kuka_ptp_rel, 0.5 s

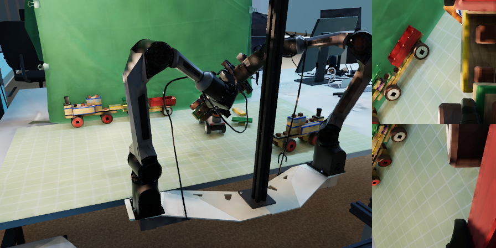R joints 43 72 -56 -11 30 91, 284 -63 223, 60 43 -68, -40 -57 -72, 52. L joints -80 89 -48 85 61 -70, 245 7 186, 91 -19 -37, -41 -55 -72, 31. Camera -689 424 499, 88 -31 -36, -33 -94 0

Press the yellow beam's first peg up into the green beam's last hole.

R: PTP_REL {A1 -0.25, A2 0.08, A3 -0.07, A4 0.36, A5 -0.06, A6 -0.46}
R: GRIP(40.2)
L: PTP_REL {A1 -0.03, A2 0.13, A3 0.09, A4 0.06, A5 -0.03, A6 -0.18}
L: GRIP(19.4)
